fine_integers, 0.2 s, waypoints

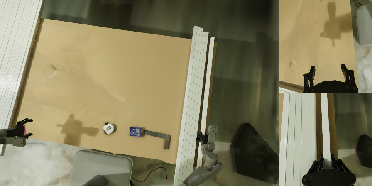R 480 -617 42, 59 1 -81, 2 -100 0, 18. L 333 328 183, 38 -47 -80, -91 -3 -42, 71. Camera 360 -260 1466, 20 4 -98, 18 -98 0
48004,-61723,4216,-29812,-306,-9669,1778,33319,32775,18301,19984,-21593,9857,7129

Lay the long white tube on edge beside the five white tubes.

48102,-61888,3030,-29804,-337,-9723,0,33341,32799,18343,19845,-21707,9874,7224
